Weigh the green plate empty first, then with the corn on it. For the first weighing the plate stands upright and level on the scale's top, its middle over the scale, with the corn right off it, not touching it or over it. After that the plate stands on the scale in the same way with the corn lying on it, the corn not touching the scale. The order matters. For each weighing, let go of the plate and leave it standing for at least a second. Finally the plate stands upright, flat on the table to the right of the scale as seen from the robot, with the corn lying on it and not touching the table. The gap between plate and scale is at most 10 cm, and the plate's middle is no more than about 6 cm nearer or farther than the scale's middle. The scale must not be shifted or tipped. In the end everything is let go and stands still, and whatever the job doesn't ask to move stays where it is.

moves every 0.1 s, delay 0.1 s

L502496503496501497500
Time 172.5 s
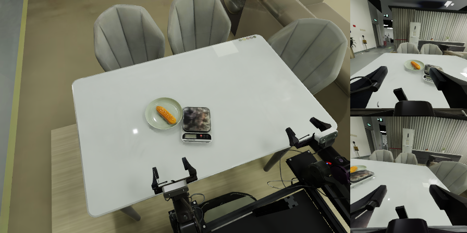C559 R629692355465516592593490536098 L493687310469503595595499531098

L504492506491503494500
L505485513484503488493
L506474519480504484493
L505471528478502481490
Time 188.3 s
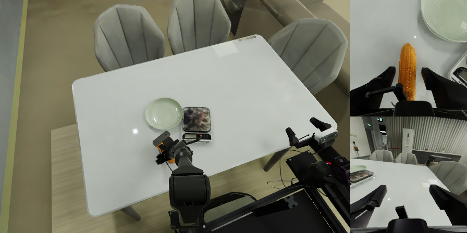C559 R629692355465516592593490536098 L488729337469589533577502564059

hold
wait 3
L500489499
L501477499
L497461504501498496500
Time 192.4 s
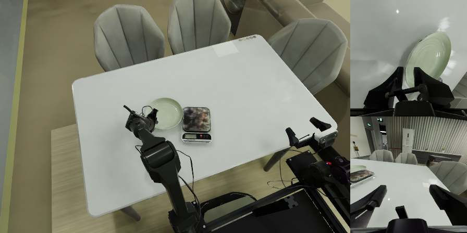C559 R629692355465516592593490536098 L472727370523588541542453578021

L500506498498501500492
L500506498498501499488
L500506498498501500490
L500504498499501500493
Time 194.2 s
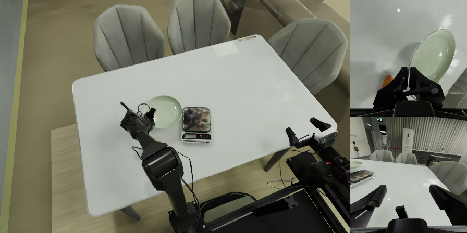C559 R629692355465516592593490536098 L471716364524589538544455578003

L499491502
L499492502
L499495501
L499497501
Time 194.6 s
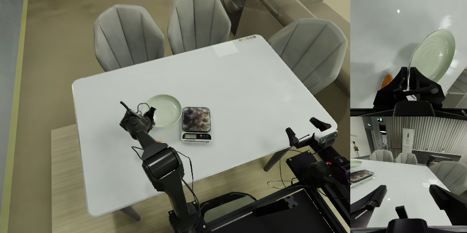C559 R629692355465516592593490536098 L471714364523589539544455578003

hold
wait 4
L514500498
L528500496500498500497
L550501492499497500497
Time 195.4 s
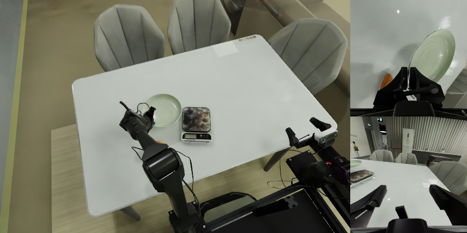C559 R629692355465516592593490536098 L471713364523589540543454578003

L565503491500496500497
L573503490500495500497
L574504490500494501497
L570505491500494501497
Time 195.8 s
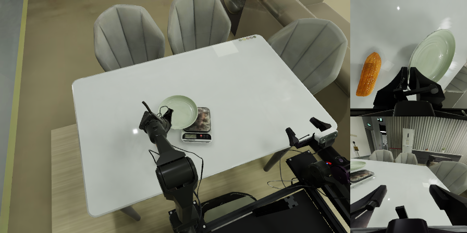C559 R629692355465516592593490536098 L494712360523589540539454580003

L565506491500494502497
L545515494501495503497
L528524497501497504497
L510526501502499504497
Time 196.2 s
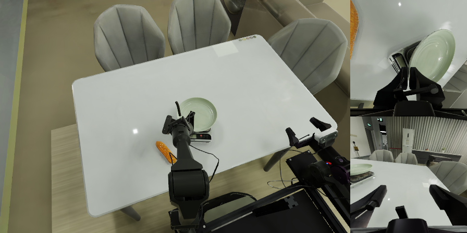C559 R629692355465516592593490536098 L516713357522589540534455582003

L500524503502499504497
L497519504501500504497
L497514504501501504497
L497511504501501504523
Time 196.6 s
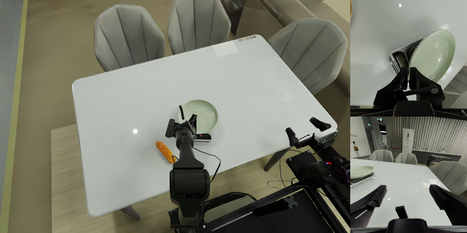C559 R629692355465516592593490536098 L517717356521589541532454583003

L497510503500501504523
L497511502500502504517
L497511502500502504500
L497510501500502503500
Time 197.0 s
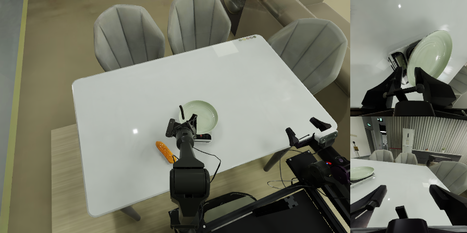C559 R629692355465516592593490536098 L517718357520588542532453582025

L497507500
L498505499
L499502499
hold
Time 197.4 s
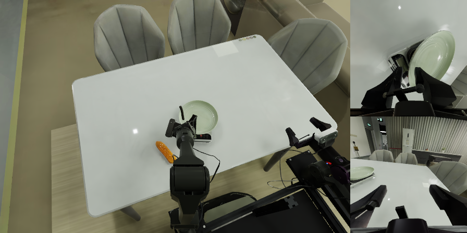C559 R629692355465516592593490536098 L517719357519589542534454582025

hold
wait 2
L497488494
L494475488
L485469474498503508508
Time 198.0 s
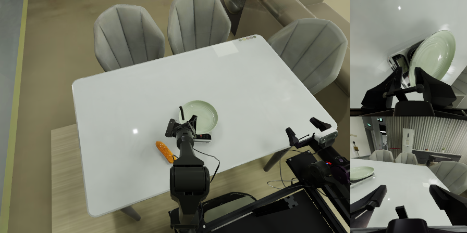C559 R629692355465516592593490536098 L516719357518589542536454581025

L476469464497506515508
L469482460495510523516
L465495460494512527512
L464504462494513529517
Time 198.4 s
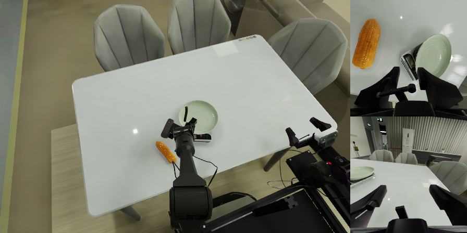C559 R629692355465516592593490536098 L509710347506592539550463578041

L464506463494514531511
L467505467494513529514
L469504471495512527509
L474503477496510522509
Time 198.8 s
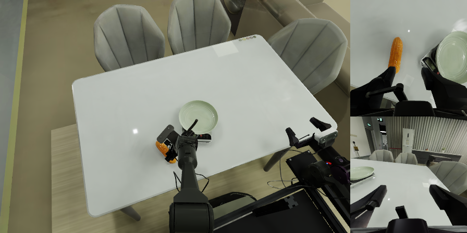C559 R629692355465516592593490536098 L499711335483592535569485571061

L479503481496508518505
L486502488497504512500
L491502493497502507500
L494501496497500504500
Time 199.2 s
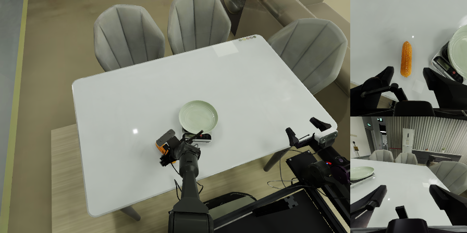C559 R629692355465516592593490536098 L494711330472589536576498565067

L495501497497500504500
L495501497497500504500
L495501497497500503500
L496501498498500502500
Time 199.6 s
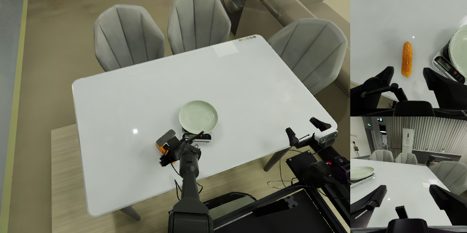C559 R629692355465516592593490536098 L494711330471589535577499564067

L497501499
L498501500
L498501499
hold
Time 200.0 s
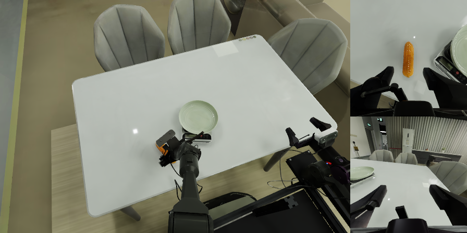C559 R629692355465516592593490536098 L493711330470589535577501564067

hold
hold
L496511505
L493521509
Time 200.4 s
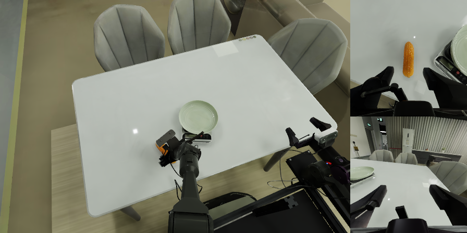C559 R629692355465516592593490536098 L493712330470589534577502564067

L489532515
L488538519
L490535518502500499495
L492529516503500499495
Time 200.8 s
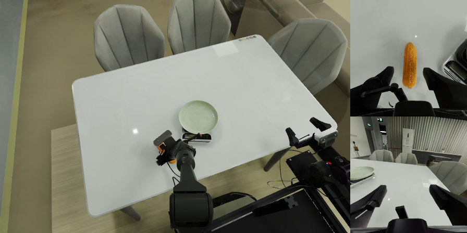C559 R629692355465516592593490536098 L489722333469589532577504564067

L495520512503499499500
L497514509502499499500
L499507504502499498493
L500502502502499498493
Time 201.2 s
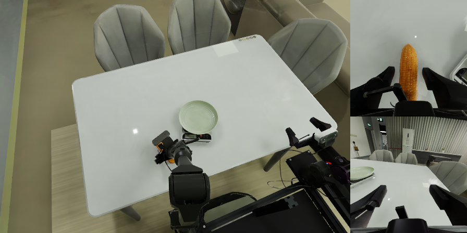C559 R629692355465516592593490536098 L486730337469589533578504563062

L501498501502498499486
L501498500502498499486
L501498499502498499486
L500498499501498499486
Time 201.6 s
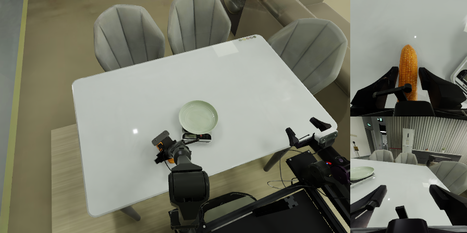C559 R629692355465516592593490536098 L486730338469589533577503563043

L501498499501499499486
L501498499501499499486
L501498499501499499486
L501498500501500499493
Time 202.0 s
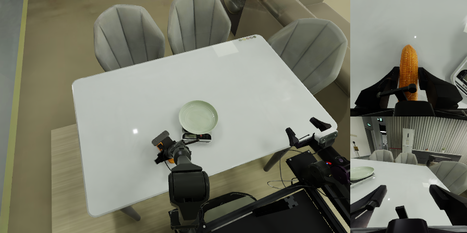C559 R629692355465516592593490536098 L486730338469589533577503564037

L500498500501500500493
L500499501500500500493
hold
hold
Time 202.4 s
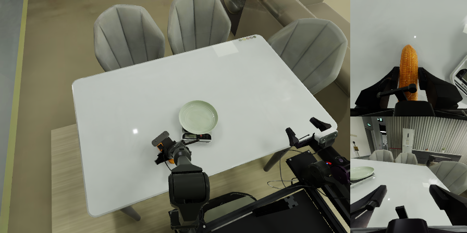C559 R629692355465516592593490536098 L487730337470589534577502564037

hold
hold
hold
hold
hold
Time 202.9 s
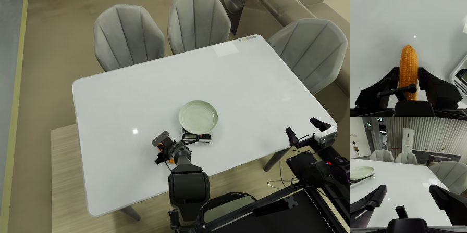C559 R629692355465516592593490536098 L487730337470589534577502564037

L500487500
L500475500
L503452503
L507437505500501500490
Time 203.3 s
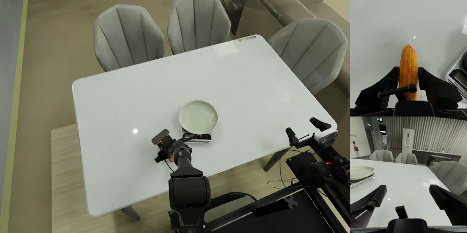C559 R629692355465516592593490536098 L487725338470589534576501564037

L526445520499504500490
L544460535499508500490
L556478548499510500490
L560491554499510500490
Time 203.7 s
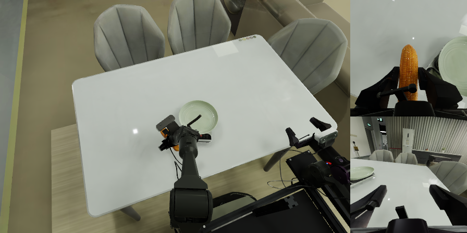C559 R629692355465516592593490536098 L495707346471589535579502561037

L561497555499509500490
L561497556500509500490
L557503554501508500490
L552510552501508501490
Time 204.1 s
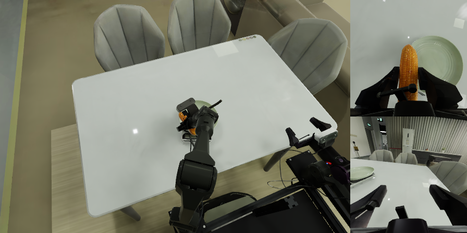C559 R629692355465516592593490536098 L514707365475590537585502552037

L533522538501505501490
L517529525502503501490
L504524514503501500490
L501513512505501500490
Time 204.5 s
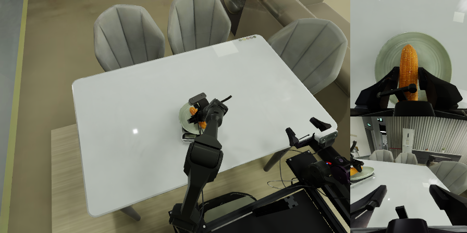C559 R629692355465516592593490536098 L525717376476591534588505548037

L499501508505502500523
L499496505504501500523
L499495503503501501516
L499494503503501501500
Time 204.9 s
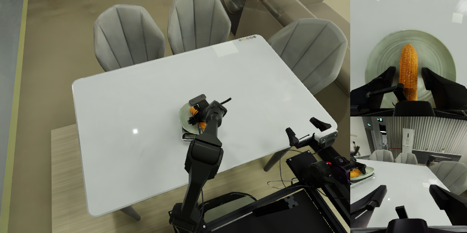C559 R629692355465516592593490536098 L526721378477590536588503548058

L499494503503501501500
L498494503503501501500
L499494503503501500500
L500495502
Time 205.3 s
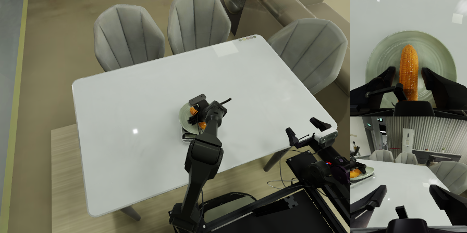C559 R629692355465516592593490536098 L525720378476590537588504548059

L500495501
L500495501
L500495501
L500496501
